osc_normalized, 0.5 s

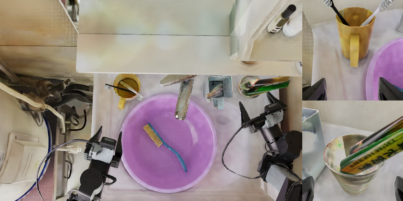R 479 -317 65, 91 36 -19, 37 -93 5, 90. L 367 129 109, 92 -21 -32, -25 -97 -7, 57. Camera 290 -2 1139, 17 1 -99, 1 -100 -1

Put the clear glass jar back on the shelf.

[0.192, 0.080, -0.041, 0.028, -0.065, 0.018, -0.83, 0.000, 0.000, 0.000, 0.000, 0.000, 0.000, -0.18]
